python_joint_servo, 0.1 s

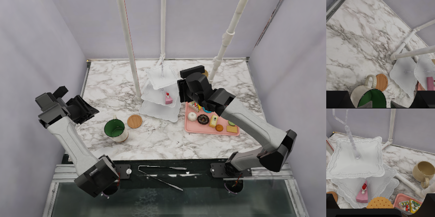R joints 46 79 81 -39 21 16, 298 -67 269, 78 29 -56, 34 -94 -2, 47. L joints 40 61 69 -70 38 -2, 210 344 243, 68 -23 -69, 31 -77 56, 32. Camera -167 42 961, 49 -1 -87, -1 -100 0
right.servo_j([0.804, 1.386, 1.418, -0.675, 0.370, 0.285])
right.gripper.move(0.047)
left.servo_j([0.700, 1.063, 1.212, -1.220, 0.662, -0.038])
left.gripper.move(0.032)

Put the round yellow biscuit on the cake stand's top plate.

right.servo_j([0.897, 1.581, 1.756, -0.800, 0.515, 0.403])
right.gripper.move(0.041)
